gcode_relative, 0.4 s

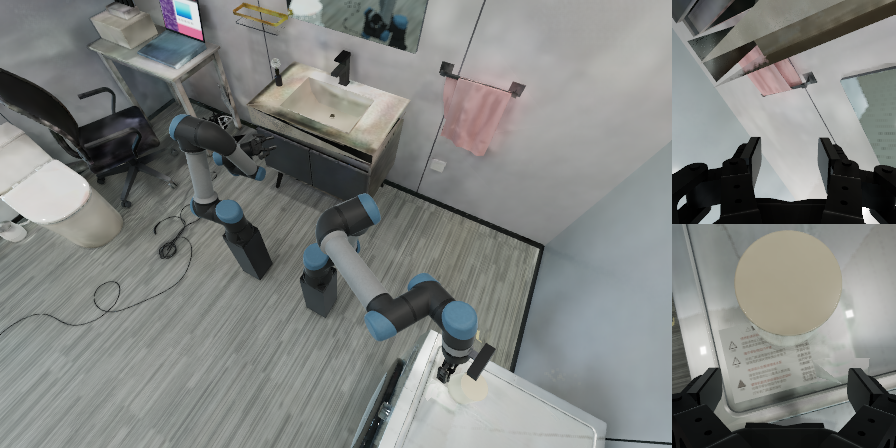R -215 -872 683, -9 -30 -95, -97 25 2, 85. L 389 244 532, 69 -72 14, 58 65 50, 40. Camera -499 -637 1674, 46 26 -85, 49 -87 0

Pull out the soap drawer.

T1 G91 G1 X0.2 Y1.1 Z-0.4 A0.0 B0.0 C0.0 S85.0
T2 G91 G1 X0.0 Y0.0 Z0.0 A0.0 B0.0 C0.0 S39.7
